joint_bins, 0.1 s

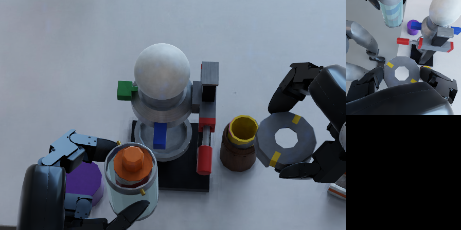R joints -59 -68 52 -19 38 55 -4, 321 -111 203, -7 59 -80, 99 12 0, 61, tips -17 38 129, -19 110 126, -50 35 57. L joints -4 2 -18 -51 22 74 1, 273 50 202, 41 -88 -25, 90 43 -2, 51, tips 9 49 127, 11 110 134, 44 38 56. Camera 4 -1 863, 46 1 -89, 2 -100 0

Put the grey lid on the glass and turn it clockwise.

111 131 131 135 122 114 155 49 128 128 128 128 128 128 128 128 128 127 129 128 128 129 128 129 17 128 128 128 128 128 128 128 128 128
